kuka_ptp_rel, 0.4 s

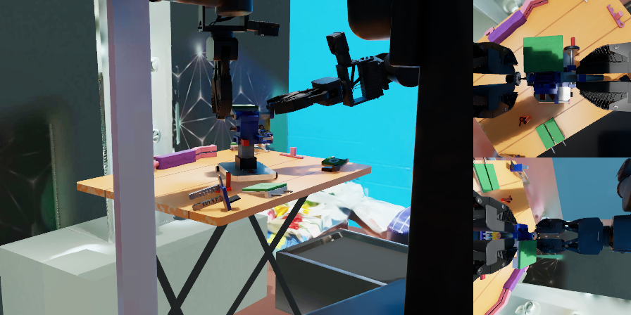R joints -28 -62 77 -104 -38 -23 12, 342 -44 156, 35 91 -24, 93 -35 2, 11. L joints -68 31 -91 -115 -22 63 -84, 387 72 150, 0 1 -100, -93 38 0, 14. Camera -696 858 311, 78 -60 -20, -61 -79 0

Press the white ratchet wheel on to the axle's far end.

R: PTP_REL {A1 -0.02, A2 -0.02, A3 0.00, A4 0.00, A5 0.00, A6 0.00, A7 0.05}
R: GRIP(0.0)
L: PTP_REL {A1 -0.06, A2 -1.54, A3 -0.50, A4 0.20, A5 -0.23, A6 1.30, A7 -0.13}
L: GRIP(0.0)
